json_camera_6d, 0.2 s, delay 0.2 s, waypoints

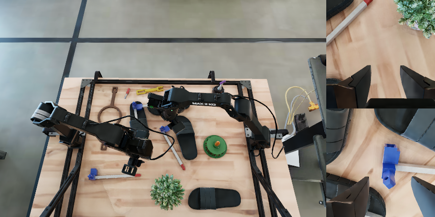R 17 65 1020, -13 45 88, 57 76 -31, 45. L -83 209 882, 34 49 80, -29 86 -41, 32. Camera 1054, 0 -43 -90
{"right": {"position": [0.017, 0.065, 1.020], "rotation": [0.812, -0.464, 0.353, 0.569, 0.762, -0.307], "gripper": 0.045}, "left": {"position": [-0.083, 0.209, 0.882], "rotation": [0.892, 0.092, -0.442, -0.292, 0.865, -0.409], "gripper": 0.032}}

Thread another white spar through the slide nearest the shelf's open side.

{"right": {"position": [0.004, 0.077, 1.021], "rotation": [0.864, -0.387, 0.323, 0.491, 0.791, -0.366], "gripper": 0.046}, "left": {"position": [-0.104, 0.212, 0.876], "rotation": [0.899, 0.120, -0.422, -0.309, 0.856, -0.415], "gripper": 0.033}}
